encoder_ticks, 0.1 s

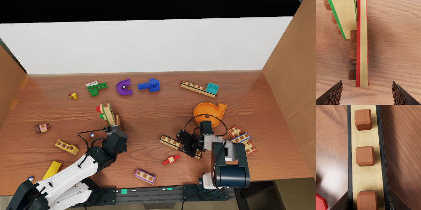R joints -3 82 25 -18 -38 -58, 223 -168 19, 25 57 -78, 89 -46 -5, 32. L joints -41 57 26 -23 -26 -37, 239 148 97, 69 0 -72, 6 -100 5, 53. Camera -150 -30 964, 56 -2 -83, -4 -100 0
2009,2977,2327,1843,1621,1383,32,1579,2694,2346,1790,1748,1626,53

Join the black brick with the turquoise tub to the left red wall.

2002,2971,2311,1868,1608,1374,0,1592,2707,2331,1820,1705,1637,52
